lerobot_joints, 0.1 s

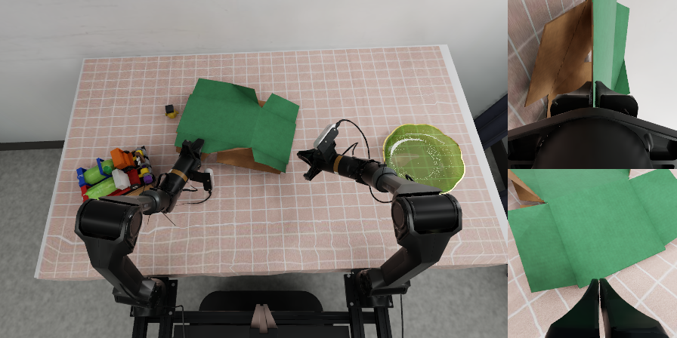R joints 2 104 -42 -77 -40 40, 376 -144 60, 50 65 -57, 78 -62 -2, 0. L joints -11 109 -33 14 -55 81, 420 165 80, 88 -37 -30, 29 -9 95, 3. Camera -6 1 915, 37 0 -93, -4 -100 -2
{"right_j1.pos": 2.0, "right_j2.pos": 103.7, "right_j3.pos": -42.5, "right_j4.pos": -76.8, "right_j5.pos": -40.4, "right_j6.pos": 40.0, "right_grip.pos": 0, "left_j1.pos": -10.6, "left_j2.pos": 108.6, "left_j3.pos": -32.6, "left_j4.pos": 13.6, "left_j5.pos": -55.2, "left_j6.pos": 81.5, "left_grip.pos": 3}

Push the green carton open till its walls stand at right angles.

{"right_j1.pos": 6.9, "right_j2.pos": 106.6, "right_j3.pos": -45.0, "right_j4.pos": -70.3, "right_j5.pos": -37.3, "right_j6.pos": 36.3, "right_grip.pos": 0, "left_j1.pos": -8.5, "left_j2.pos": 105.7, "left_j3.pos": -27.0, "left_j4.pos": 17.4, "left_j5.pos": -58.6, "left_j6.pos": 81.3, "left_grip.pos": 0}
